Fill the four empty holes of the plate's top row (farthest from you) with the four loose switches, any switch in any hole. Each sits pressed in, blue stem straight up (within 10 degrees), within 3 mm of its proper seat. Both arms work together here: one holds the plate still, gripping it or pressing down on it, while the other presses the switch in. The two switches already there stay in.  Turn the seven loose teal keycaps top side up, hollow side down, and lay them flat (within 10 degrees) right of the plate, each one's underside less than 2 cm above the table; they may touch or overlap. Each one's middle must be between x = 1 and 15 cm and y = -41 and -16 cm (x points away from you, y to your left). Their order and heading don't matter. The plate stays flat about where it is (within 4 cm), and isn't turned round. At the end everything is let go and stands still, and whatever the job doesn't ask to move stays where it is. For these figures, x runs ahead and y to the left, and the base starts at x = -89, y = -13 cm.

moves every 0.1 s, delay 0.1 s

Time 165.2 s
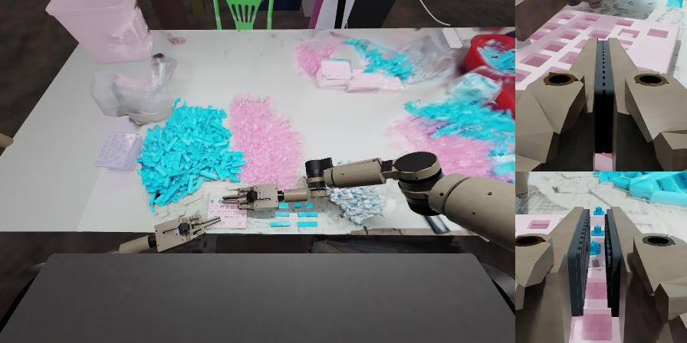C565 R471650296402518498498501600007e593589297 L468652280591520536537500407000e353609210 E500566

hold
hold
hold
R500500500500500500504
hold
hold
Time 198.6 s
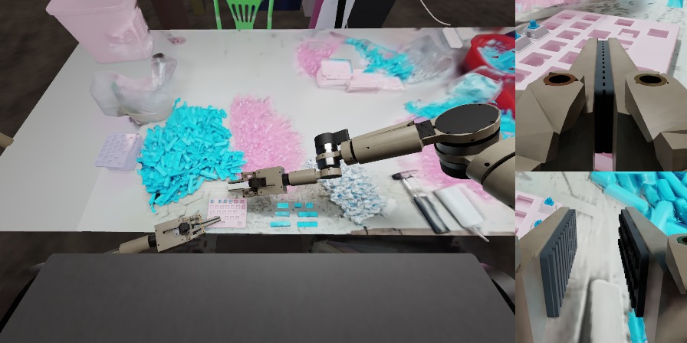C565 R479640306412548504488470594020e597560306 L468652280591521536537500407000e353609210 E500566

R538489509521490474500e492431496
R548490507519490472500e493433489
R556490507518491471500e493437484
R559488506516492473500e489437477
R559488503513493475500e493450477
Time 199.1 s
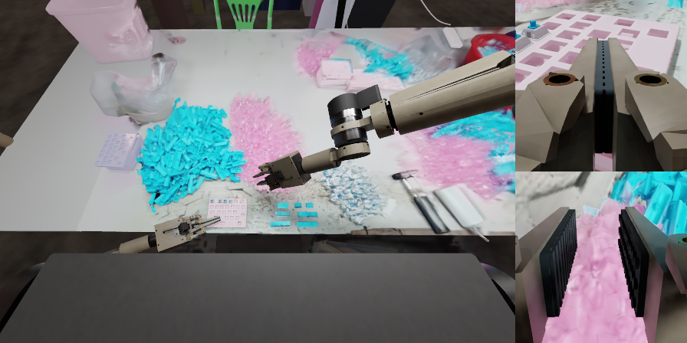C565 R508634310451585517447455571020e593524301 L468652280591521536537500407000e353609210 E500566

R553488502509495479500e495461479
R541490501507496484500e497472483
R524493501504498490500e498484490
R508497500501500497500e499495496
hold
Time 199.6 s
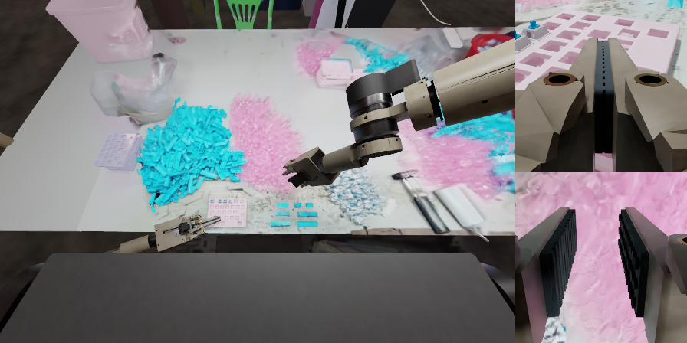C565 R525630311472593525432463564020e591509293 L468652280591521536537500407000e353609210 E500566

hold
hold
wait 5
R505505504500502498500e497503501
R517516513500507492500e489510503
R531528521499513485500e480518505
